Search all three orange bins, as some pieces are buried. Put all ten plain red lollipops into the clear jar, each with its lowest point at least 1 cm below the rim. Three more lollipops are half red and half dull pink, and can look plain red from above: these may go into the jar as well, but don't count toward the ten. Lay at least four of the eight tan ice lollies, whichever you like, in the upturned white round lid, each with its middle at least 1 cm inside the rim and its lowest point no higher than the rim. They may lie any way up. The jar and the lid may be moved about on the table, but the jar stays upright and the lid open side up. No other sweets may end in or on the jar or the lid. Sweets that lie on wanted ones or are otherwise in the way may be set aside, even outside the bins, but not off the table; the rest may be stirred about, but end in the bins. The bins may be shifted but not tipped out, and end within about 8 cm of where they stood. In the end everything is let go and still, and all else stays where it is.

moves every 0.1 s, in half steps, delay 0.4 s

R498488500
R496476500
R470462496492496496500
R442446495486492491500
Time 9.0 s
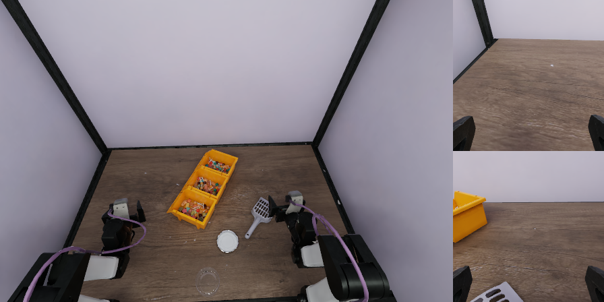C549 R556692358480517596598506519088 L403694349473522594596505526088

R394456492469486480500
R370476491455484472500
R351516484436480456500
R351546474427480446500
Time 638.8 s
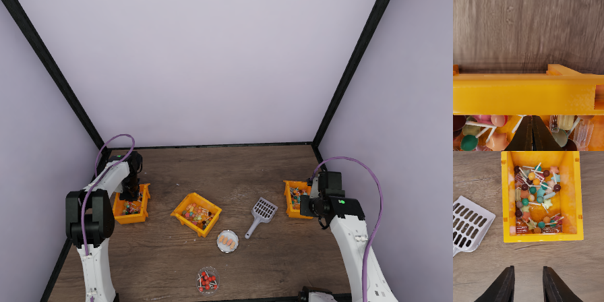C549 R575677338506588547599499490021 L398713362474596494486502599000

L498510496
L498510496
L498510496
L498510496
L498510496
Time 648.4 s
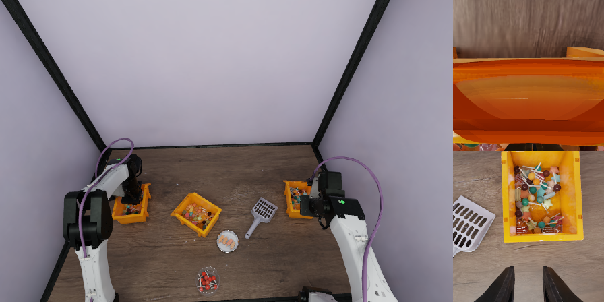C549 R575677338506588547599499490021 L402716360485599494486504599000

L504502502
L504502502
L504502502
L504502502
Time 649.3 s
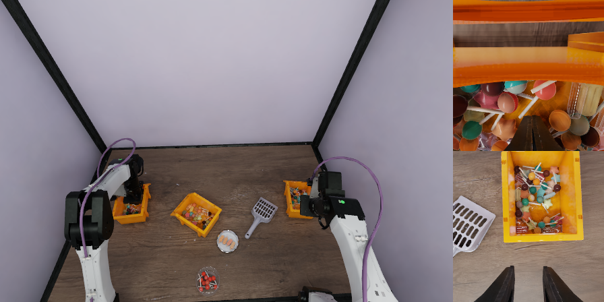C549 R575677338506588547599499490021 L404716360486599494486504599000

hold
hold
hold
L498496498
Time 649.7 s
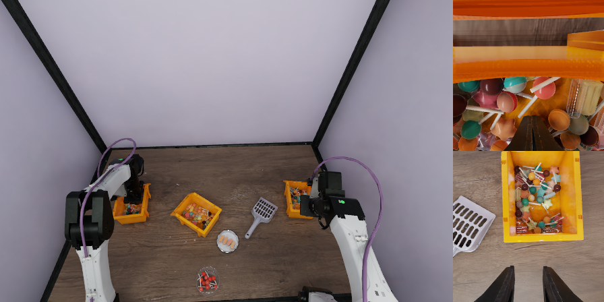C549 R575677338506588547599499490021 L404716360486599495486503599000

L496488500
L492476500496512500500
L488462499496524498500
L484456501490546497500
L484456499486568495500
L482458497482584495500
L478466493480594495500
L477480489476598495510
L477486487476602497510
L478494491478604497509
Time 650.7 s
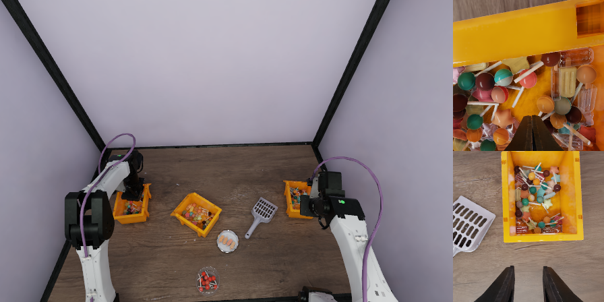C549 R575677338506588547599499490021 L404710363486599497510505599000

L478496491482604499500
L478498495484606501500
L476500497484606501500
L476502497486602503500
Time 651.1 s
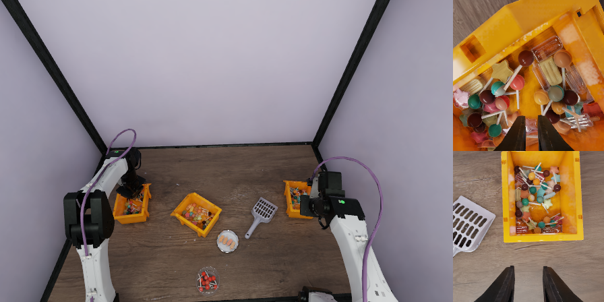C549 R575677338506588547599499490021 L403708362486599494552512584009

L474504497488598503500
L474502495490580505500
L476496499494564504500
L476490501498542504500
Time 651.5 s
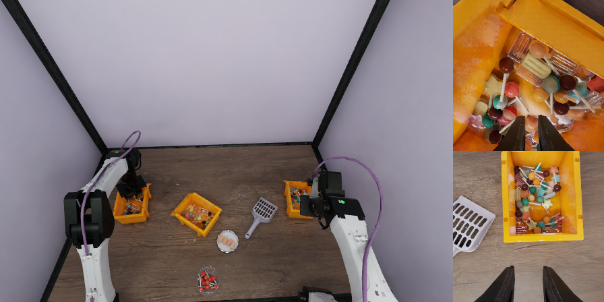C549 R575677338506588547599499490021 L403709362486599495585515550010

L478486501502526504500
L478486499502514504500
L478486497502508504500
L478482499504504504500
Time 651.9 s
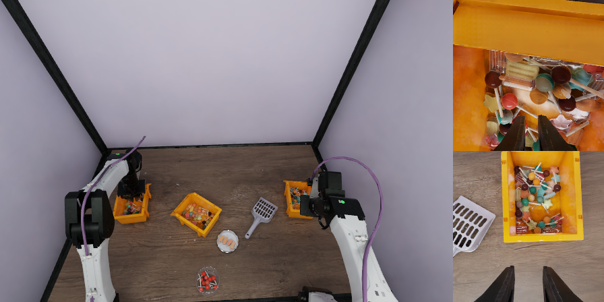C549 R575677338506588547599499490021 L403711362485599495597516519010

L478482499504502504500
L478482499504502504500
L478482499504502504500
L478482499504502504500
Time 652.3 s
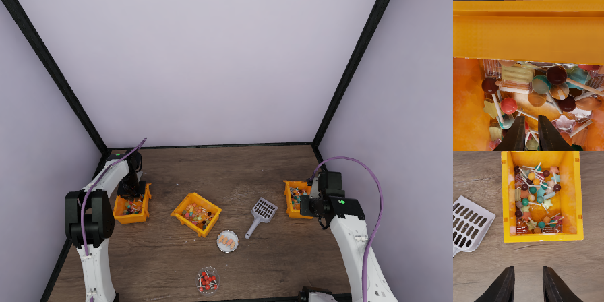C549 R575677338506588547599499490021 L403712362485599495598515514010

L478482499504502504500
L478482497
L478482497504502504500
L478482497
L478482497
L478480499504500504500
L478480499504500504500
L478480499
L478480499504500504500
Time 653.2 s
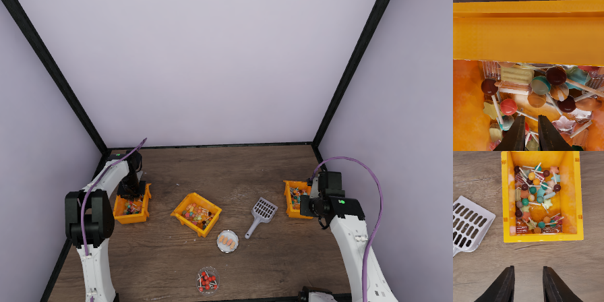C549 R575677338506588547599499490021 L402712362485599495598516514010

L478480499504500504500
L480480499
L486482499
L496482500
L502484500
L502484500
L502484500
L502486500
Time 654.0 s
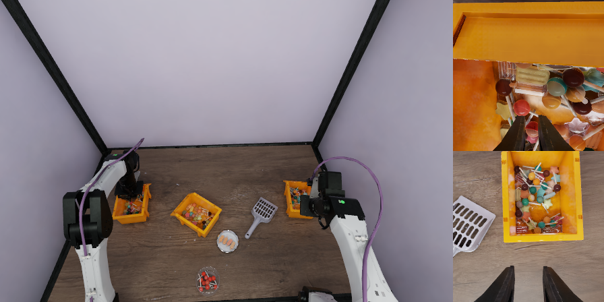C549 R575677338506588547599499490021 L400712361484599495597517514010

L502486500
L500492498
L500498496
L498502494
L498504496
L498500502
L498498504506502502500
L500496506506502502500
L500496504
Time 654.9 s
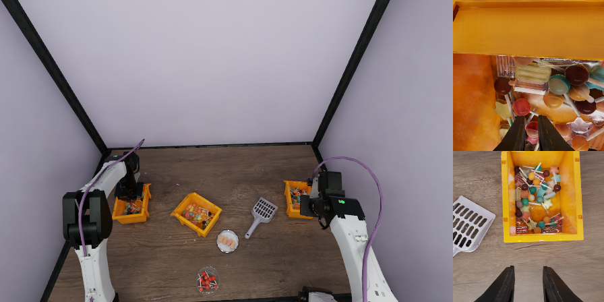C549 R575677338506588547599499490021 L400713360484598494598517514010

L500496504
L500496504
L500496502
L500496502
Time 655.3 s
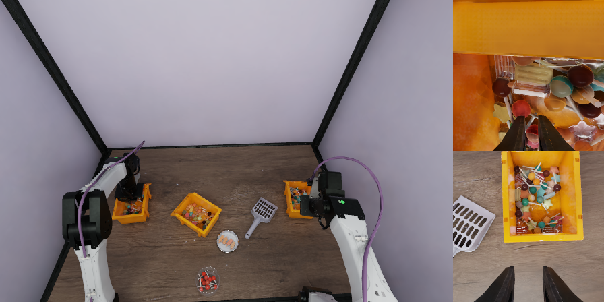C549 R575677338506588547599499490021 L399714360483598494598517514010

hold
L500496502
L500496502
hold
hold
L502496500
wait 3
L502496502
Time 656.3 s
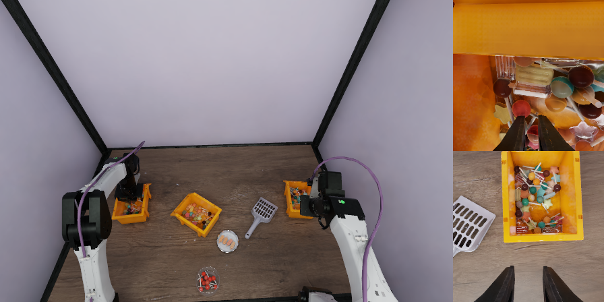C549 R575677338506588547599499490021 L399714360483598495597518513010

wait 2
L502496502
hold
L502498502
hold
L502498502
L502496502
L502496502
L502496502
hold
L500498502500500498508
L496498502500500498508
L494498500500500498513
L490498499500500498509
L488498499500498498510
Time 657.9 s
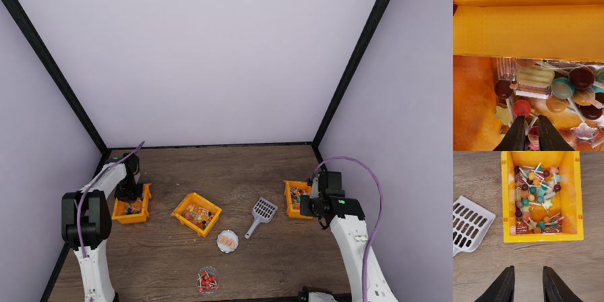C549 R575677338506588547599499490021 L399714360482598496597518513012

L486498499500498498505
L490498499
L494498500
L496498502
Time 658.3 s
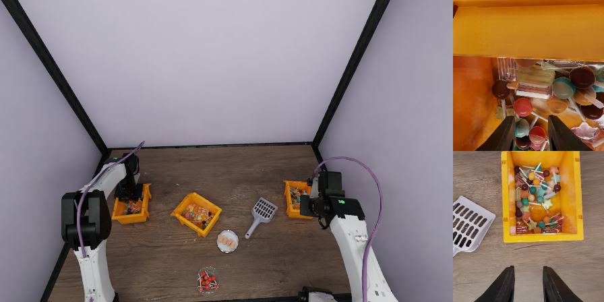C549 R575677338506588547599499490021 L398714360482598496598518513027

hold
hold
hold
hold
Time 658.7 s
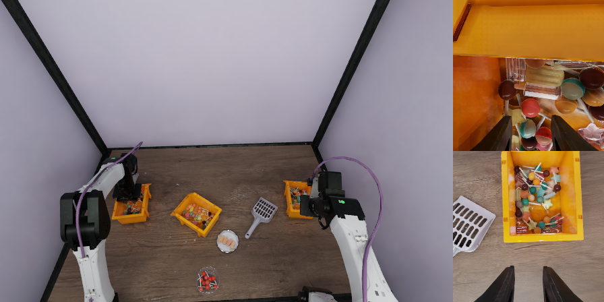C549 R575677338506588547599499490021 L397714360483598496598518513030

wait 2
L502498502
L504498502
L504498502
L504498500
L504498500
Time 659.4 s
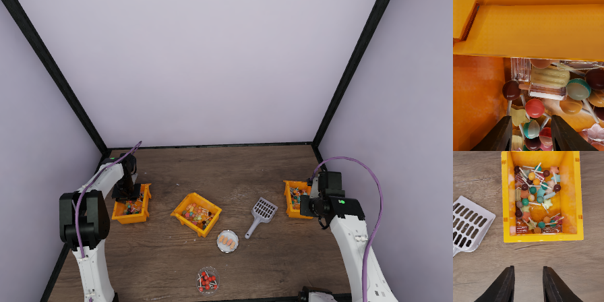C549 R575677338506588547599499490021 L397714360483598496597518514030

L504498500
L504498500
L504498500
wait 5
L498500508500500500495
L495498518502500500495
L495500518502500500494
L498510508498500500495
L498524496492500500495
